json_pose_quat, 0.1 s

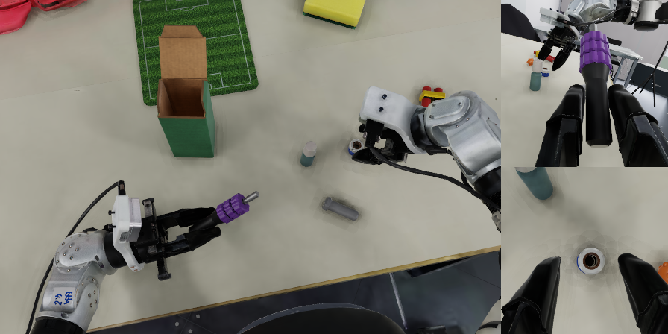R 341 -196 32, 28 51 -82, 87 -49 -1, 45. L 248 56 101, 6 -99 13, -97 -3 24, 16. Camera 103 28 672, 34 -7 -94, -20 -98 0
{"right": {"position": [0.341, -0.196, 0.032], "rotation": [0.156, -0.824, -0.479, -0.259], "gripper": 0.045}, "left": {"position": [0.248, 0.056, 0.101], "rotation": [0.579, 0.532, -0.388, 0.481], "gripper": 0.016}}

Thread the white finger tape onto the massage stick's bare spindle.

{"right": {"position": [0.344, -0.196, 0.027], "rotation": [0.150, -0.825, -0.477, -0.261], "gripper": 0.046}, "left": {"position": [0.248, 0.056, 0.100], "rotation": [0.579, 0.532, -0.388, 0.480], "gripper": 0.000}}
